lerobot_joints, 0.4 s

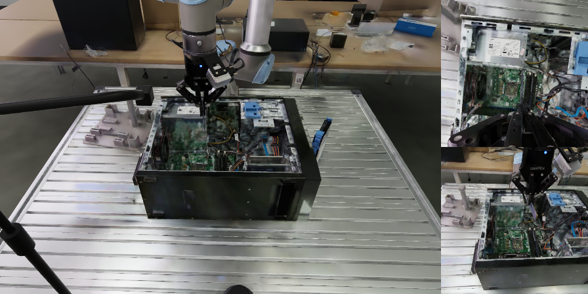R joints 68 -99 110 -103 -89 -28, 451 -34 244, 0 0 -100, -12 99 0, 4. Camera 1095 35 688, -75 -2 -67, -3 100 0
{"j1.pos": 67.9, "j2.pos": -98.7, "j3.pos": 110.1, "j4.pos": -103.5, "j5.pos": -88.7, "j6.pos": -27.6, "grip.pos": 4}

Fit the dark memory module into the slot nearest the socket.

{"j1.pos": 72.1, "j2.pos": -92.9, "j3.pos": 122.0, "j4.pos": -124.5, "j5.pos": -87.7, "j6.pos": -17.7, "grip.pos": 0}
